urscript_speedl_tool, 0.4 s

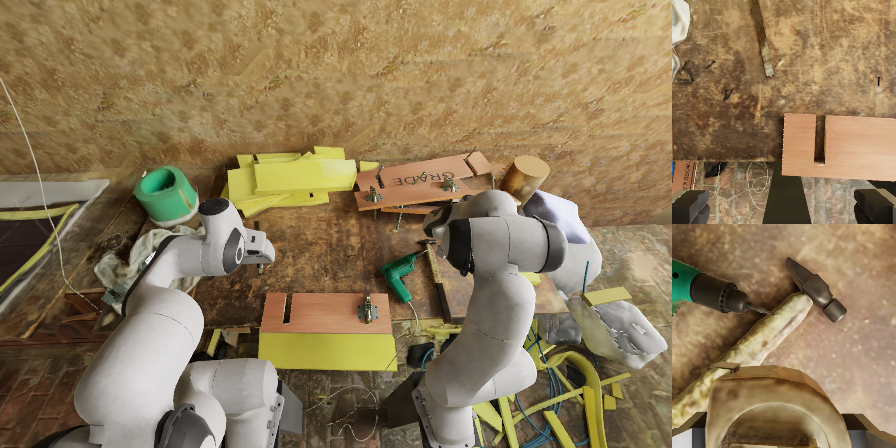R 460 977 641, 1 100 -1, 69 0 73, 58. L -291 763 437, -1 100 2, 100 1 4, 78. Camera 1091, -1 79 62, 100 1 0

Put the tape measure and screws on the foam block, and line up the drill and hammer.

speedl(in_tool([-0.106, 0.101, 0.000, 0.00, 0.00, 0.38]), a=5) # right
rq_move(80) # right
speedl(in_tool([0.000, 0.000, 0.000, 0.00, 0.00, 0.00]), a=5) # left
rq_move(0) # left
